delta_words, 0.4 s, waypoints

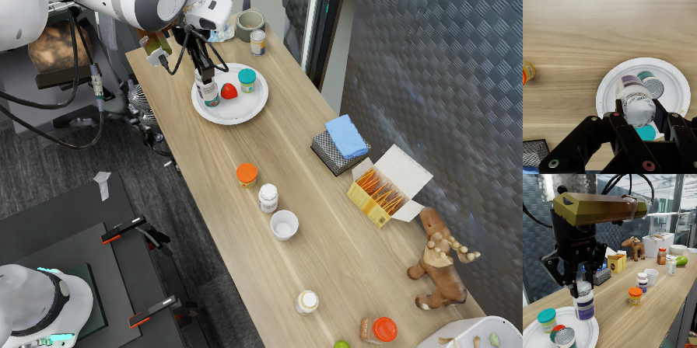R -137 635 576, 4 100 2, -44 0 90, 39. Camera 813, 0 90 44, 100 0 0

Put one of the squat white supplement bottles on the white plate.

R right 48 down 27 away 129 tipnear 1 tipleft 2 close 39
